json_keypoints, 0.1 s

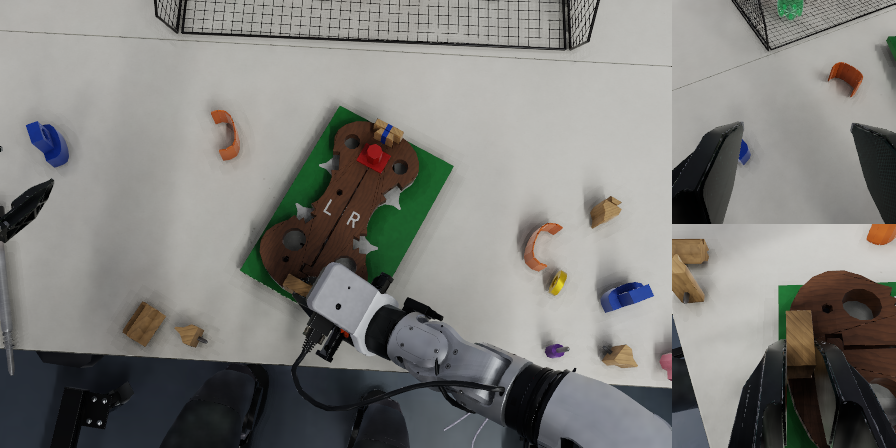R 239 22 61, 25 82 -51, 95 -30 0, 14. L 279 308 172, 81 -29 -50, -34 -94 -1, 59. Camera 144 -33 823, 22 5 -97, 21 -98 0
{"right": {"points": [208.6, -76.7, 122.5, 223.1, 26.6, 60.8, 255.3, 16.4, 60.6]}, "left": {"points": [181.4, 342.0, 232.9, 265.8, 270.3, 172.1, 292.5, 344.8, 172.7]}}

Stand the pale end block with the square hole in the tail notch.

{"right": {"points": [208.6, -77.2, 119.6, 229.7, 24.0, 57.9, 248.8, 18.0, 57.9]}, "left": {"points": [181.3, 342.0, 232.9, 265.5, 269.8, 172.2, 292.4, 345.0, 172.6]}}
